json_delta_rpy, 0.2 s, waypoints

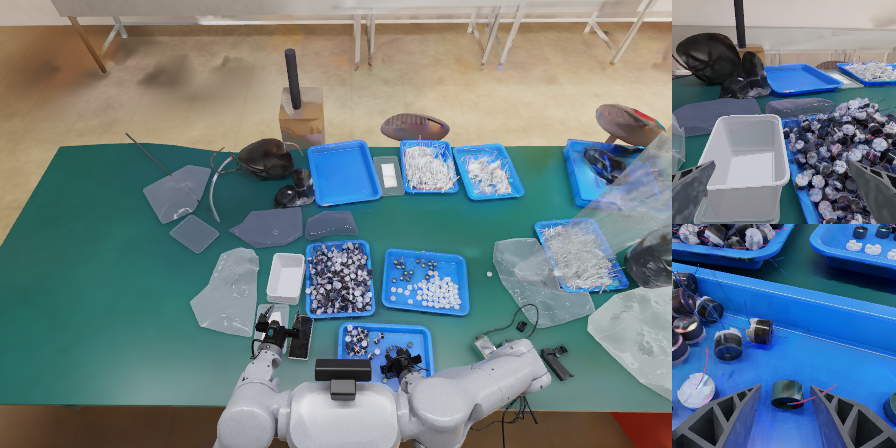R 268 -173 19, 76 22 -61, 28 -96 0, 29. L 350 189 187, 95 -16 -26, -16 -99 2, 83. Camera -105 2 1368, 56 2 -83, 1 -100 -1

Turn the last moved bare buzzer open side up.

{"right": {"rotation": {"roll": -0.1, "pitch": 0.1, "yaw": -0.2}, "grip": 0.14}}
